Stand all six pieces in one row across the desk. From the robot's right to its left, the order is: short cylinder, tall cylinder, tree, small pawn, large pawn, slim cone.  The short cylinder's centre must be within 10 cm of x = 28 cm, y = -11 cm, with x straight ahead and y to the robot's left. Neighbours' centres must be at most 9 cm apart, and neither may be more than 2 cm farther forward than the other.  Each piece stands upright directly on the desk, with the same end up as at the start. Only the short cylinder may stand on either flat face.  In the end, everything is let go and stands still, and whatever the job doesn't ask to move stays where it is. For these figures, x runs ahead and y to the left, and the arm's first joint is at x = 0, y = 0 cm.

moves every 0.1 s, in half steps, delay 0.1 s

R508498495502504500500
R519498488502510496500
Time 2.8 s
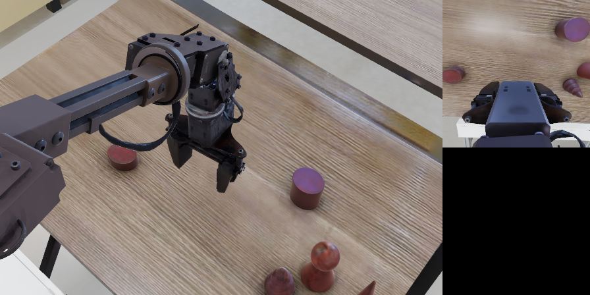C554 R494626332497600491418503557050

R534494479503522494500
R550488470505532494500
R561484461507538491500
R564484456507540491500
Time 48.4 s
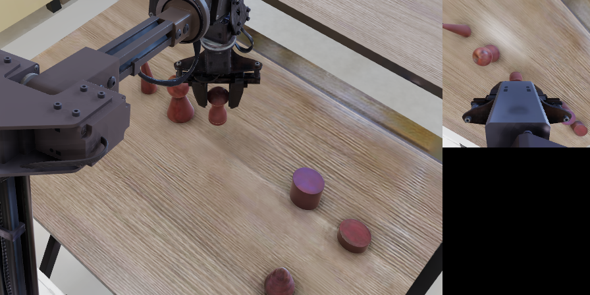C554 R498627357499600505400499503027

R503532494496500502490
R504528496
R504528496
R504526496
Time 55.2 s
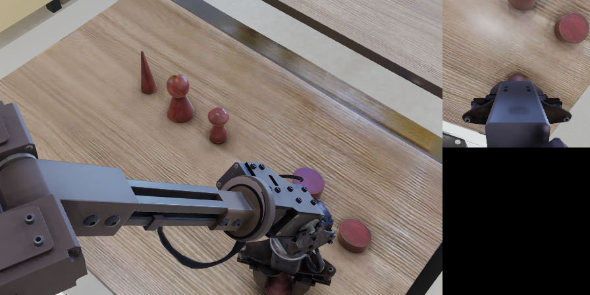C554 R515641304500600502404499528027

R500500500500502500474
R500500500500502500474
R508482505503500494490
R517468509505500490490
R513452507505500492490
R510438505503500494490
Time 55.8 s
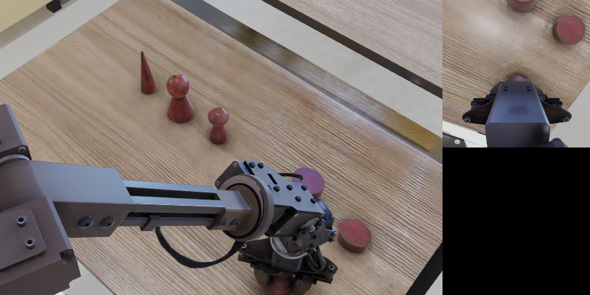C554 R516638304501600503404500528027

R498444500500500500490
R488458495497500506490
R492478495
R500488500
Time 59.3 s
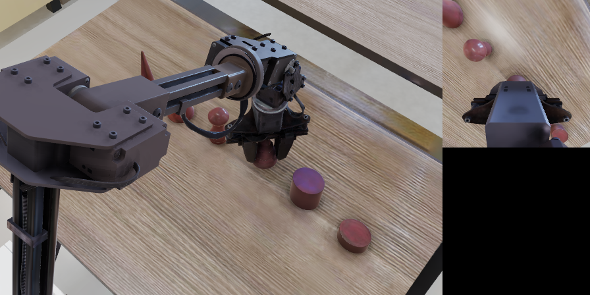C554 R513637345500600504401500488027

R492524501
R492520501
R492518499
R492514497
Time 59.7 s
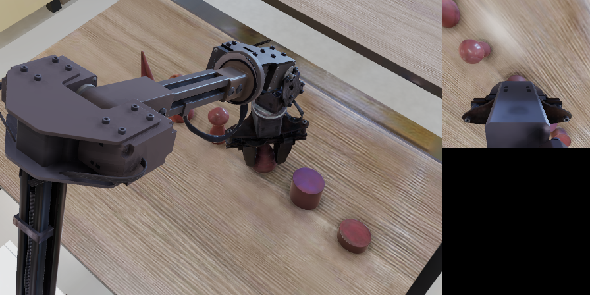C554 R513640345499600503401500488027

R494510499
R492510499
R494510499496498502524
R494508499496498502524
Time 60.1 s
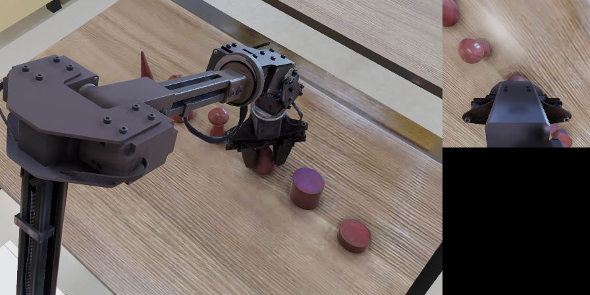C554 R512640345499600503401500488029

R494508499498498502521
R498502500
R498502498
hold
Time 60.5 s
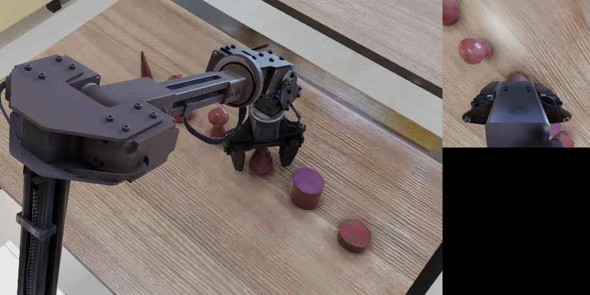C554 R512641345499600502401499487050

hold
R503486506504500498500
R507470509506500495500
R509434515509500493500
R512404517511500493500
R511384515511500493500
R507384509508500495500
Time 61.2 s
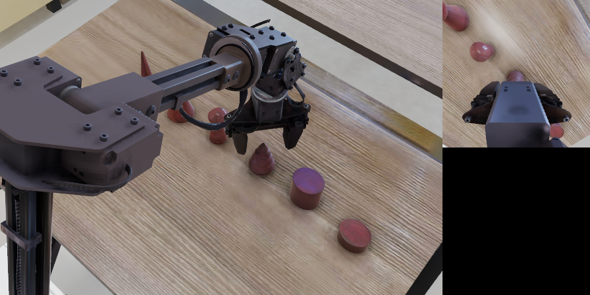C554 R513627346501600506401501487050

R497410494498500502500
R488434483489500507500
R493466487492502505500
R502484498
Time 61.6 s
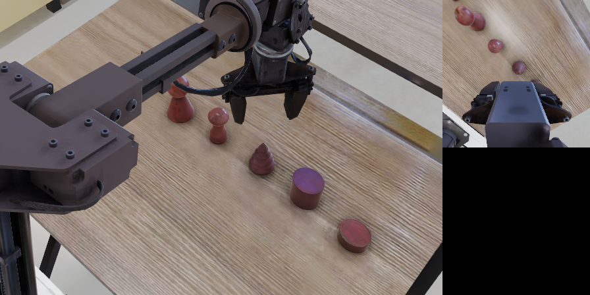C554 R511615344496600501401497486050

R502492502
R502492502
R502492502
R502492502
R502492500
hold
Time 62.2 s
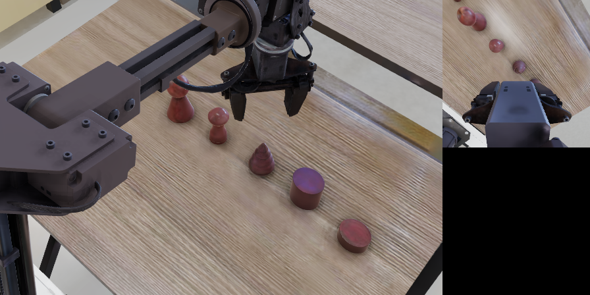C554 R511614345497600501401497486050

hold
hold
hold
hold
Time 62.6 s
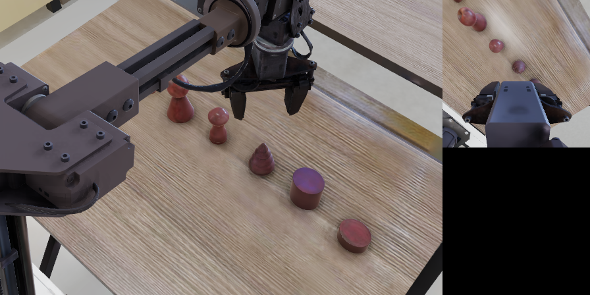C554 R511614345497600502401497486050

hold
hold
hold
hold
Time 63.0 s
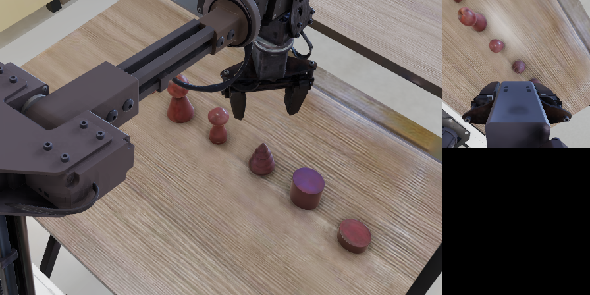C554 R511614345497600502401497486050

hold
hold
hold
hold
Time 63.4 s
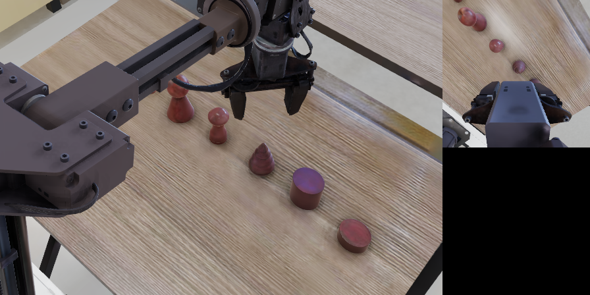C554 R511614345497600502401497486050

done
